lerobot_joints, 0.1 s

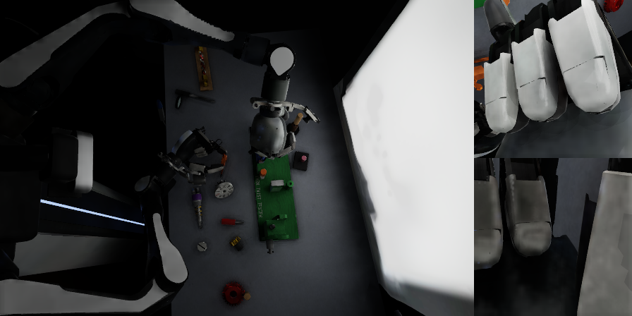R joints -50 -126 74 -146 -64 -31, 338 122 50, 83 -24 -50, -32 -94 -9, 28, tips 34 99 69, 35 45 75, 22 72 5, 35 72 -11, 50 70 -24. L joints 6 -81 104 127 -82 13, 509 131 153, 2 31 -95, -42 -86 -29, 89, tips 29 -131 75, 34 -14 79, 19 -71 12, 34 -70 -2, 41 -78 -26. Camera 358 -130 866, 3 29 -96, 99 -11 0
{"right_j1.pos": -50.0, "right_j2.pos": -126.2, "right_j3.pos": 74.4, "right_j4.pos": -145.6, "right_j5.pos": -64.2, "right_j6.pos": -31.4, "right_grip.pos": 29, "right_thumb_x.pos": 33.6, "right_thumb_y.pos": 98.7, "right_thumb_z.pos": 68.9, "right_index_x.pos": 35.2, "right_index_y.pos": 44.6, "right_index_z.pos": 74.7, "right_middle_x.pos": 21.9, "right_middle_y.pos": 72.2, "right_middle_z.pos": 4.6, "right_ring_x.pos": 35.0, "right_ring_y.pos": 72.3, "right_ring_z.pos": -10.7, "right_little_x.pos": 50.5, "right_little_y.pos": 69.7, "right_little_z.pos": -23.8, "left_j1.pos": 5.9, "left_j2.pos": -81.0, "left_j3.pos": 104.1, "left_j4.pos": 127.2, "left_j5.pos": -81.7, "left_j6.pos": 13.4, "left_grip.pos": 95, "left_thumb_x.pos": 28.6, "left_thumb_y.pos": -130.5, "left_thumb_z.pos": 75.3, "left_index_x.pos": 33.6, "left_index_y.pos": -14.2, "left_index_z.pos": 78.9, "left_middle_x.pos": 19.4, "left_middle_y.pos": -70.6, "left_middle_z.pos": 11.9, "left_ring_x.pos": 34.3, "left_ring_y.pos": -70.1, "left_ring_z.pos": -2.3, "left_little_x.pos": 41.0, "left_little_y.pos": -78.0, "left_little_z.pos": -26.3}

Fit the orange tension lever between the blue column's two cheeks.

{"right_j1.pos": -49.4, "right_j2.pos": -126.2, "right_j3.pos": 74.6, "right_j4.pos": -146.2, "right_j5.pos": -64.3, "right_j6.pos": -31.1, "right_grip.pos": 0, "right_thumb_x.pos": 33.6, "right_thumb_y.pos": 98.7, "right_thumb_z.pos": 69.0, "right_index_x.pos": 35.2, "right_index_y.pos": 44.5, "right_index_z.pos": 74.7, "right_middle_x.pos": 21.9, "right_middle_y.pos": 72.2, "right_middle_z.pos": 4.6, "right_ring_x.pos": 35.0, "right_ring_y.pos": 72.3, "right_ring_z.pos": -10.7, "right_little_x.pos": 50.5, "right_little_y.pos": 69.7, "right_little_z.pos": -23.8, "left_j1.pos": 6.0, "left_j2.pos": -80.7, "left_j3.pos": 103.9, "left_j4.pos": 127.2, "left_j5.pos": -81.5, "left_j6.pos": 13.7, "left_grip.pos": 100, "left_thumb_x.pos": 28.8, "left_thumb_y.pos": -130.0, "left_thumb_z.pos": 75.3, "left_index_x.pos": 33.8, "left_index_y.pos": -14.7, "left_index_z.pos": 78.8, "left_middle_x.pos": 19.4, "left_middle_y.pos": -70.6, "left_middle_z.pos": 11.9, "left_ring_x.pos": 34.3, "left_ring_y.pos": -70.1, "left_ring_z.pos": -2.3, "left_little_x.pos": 41.0, "left_little_y.pos": -78.0, "left_little_z.pos": -26.3}
